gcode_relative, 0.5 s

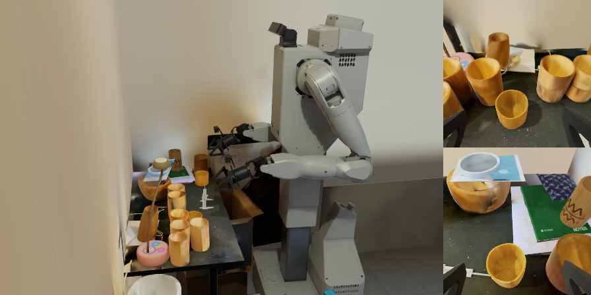R 432 -213 179, 87 5 -49, 5 -100 -2, 89. L 442 246 201, 93 1 -36, 1 -100 0, 89. Camera 573 1800 935, -9 -93 -34, -100 10 0

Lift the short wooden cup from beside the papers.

T1 G91 G1 X-4.5 Y16.1 Z-75.4 A-0.8 B10.0 C2.1 S89.4
